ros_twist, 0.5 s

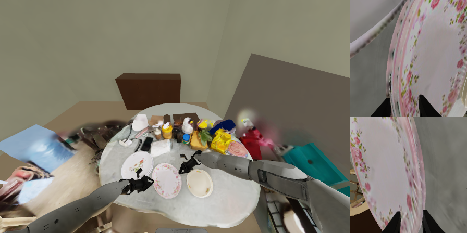R 461 19 44, -32 69 -64, 28 -58 -77, 20. L 393 232 43, 30 -66 -69, 29 -62 73, 26. Base. Camera 155 59 880, 77 0 -64, 1 -100 0

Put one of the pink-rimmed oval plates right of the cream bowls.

right_twist: {linear: {x: -0.007, y: 0.013, z: -0.012}, angular: {x: 0.01, y: 0.00, z: 0.00}}
right_gripper: {position: 0.019}
left_twist: {linear: {x: 0.017, y: -0.013, z: -0.008}, angular: {x: 0.00, y: -0.02, z: 0.00}}
left_gripper: {position: 0.026}
cmd_vel: {linear: {x: 0.000, y: 0.000}, angular: {z: 0.000}}
